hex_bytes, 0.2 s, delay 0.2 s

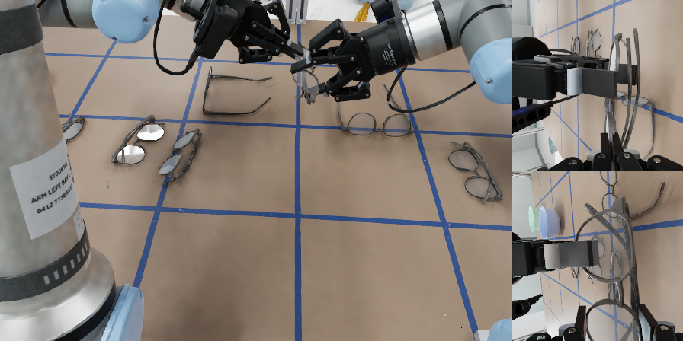R 82 398 595, -86 50 10, 49 87 -8, 48. L 72 381 655, 87 50 -2, -50 87 0, 4. Camera 572, 1 72 70, 100 -1 0

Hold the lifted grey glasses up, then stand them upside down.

80080080080080080044B8028037FB800800800FFF
